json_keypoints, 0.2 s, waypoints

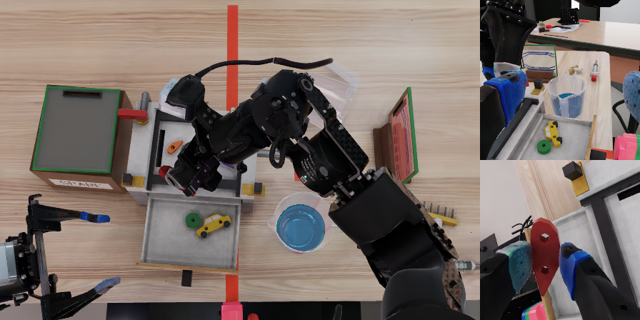R 238 70 201, -19 67 -71, 77 -35 -54, 19. L 133 139 250, 18 -97 13, -98 -19 -7, 67. Camera 44 -13 896, 29 0 -96, -1 -100 0
{"right": {"points": [261.1, -10.5, 286.2, 223.0, 77.1, 211.1, 252.7, 63.7, 190.3]}, "left": {"points": [111.9, 256.3, 234.0, 90.9, 131.1, 246.8, 175.9, 147.6, 253.2]}}

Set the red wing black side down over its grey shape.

{"right": {"points": [274.3, 1.0, 290.2, 241.7, 74.0, 199.7, 264.4, 65.6, 188.7]}, "left": {"points": [112.2, 256.4, 234.2, 90.9, 131.2, 247.0, 175.9, 147.4, 252.9]}}
